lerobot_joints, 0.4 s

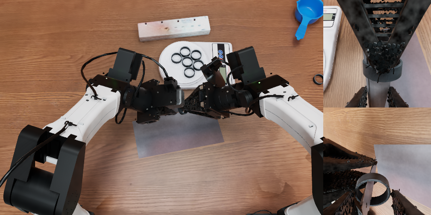R joints 19 96 55 -24 -49 32, 297 -12 112, 2 80 -61, -2 -61 -80, 31. L joints -19 101 59 -28 42 65, 302 26 96, 2 -71 -70, -100 1 -4, 17. Camera 21 46 901, 33 1 -94, -2 -100 -1
{"right_j1.pos": 19.5, "right_j2.pos": 96.2, "right_j3.pos": 55.4, "right_j4.pos": -23.7, "right_j5.pos": -49.3, "right_j6.pos": 31.7, "right_grip.pos": 35, "left_j1.pos": -18.9, "left_j2.pos": 101.2, "left_j3.pos": 58.9, "left_j4.pos": -28.4, "left_j5.pos": 41.6, "left_j6.pos": 65.0, "left_grip.pos": 19}

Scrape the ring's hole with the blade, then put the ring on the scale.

{"right_j1.pos": 20.0, "right_j2.pos": 96.4, "right_j3.pos": 55.6, "right_j4.pos": -24.2, "right_j5.pos": -50.9, "right_j6.pos": 31.3, "right_grip.pos": 0, "left_j1.pos": -19.2, "left_j2.pos": 103.0, "left_j3.pos": 56.3, "left_j4.pos": -25.7, "left_j5.pos": 41.4, "left_j6.pos": 63.6, "left_grip.pos": 0}
